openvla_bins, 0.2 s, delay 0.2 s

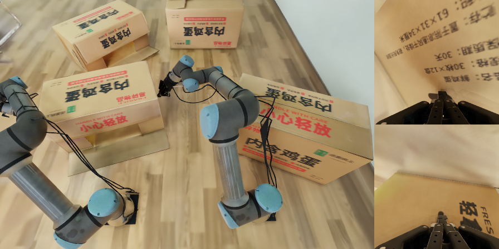R -179 -186 1206, -60 51 62, 35 86 -37, 0. L -795 -30 1109, 82 32 48, 56 -26 -79, 0. Camera 1060, -2 -56 -83

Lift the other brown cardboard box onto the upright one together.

126 128 128 128 128 128 0 128 128 128 128 128 128 0
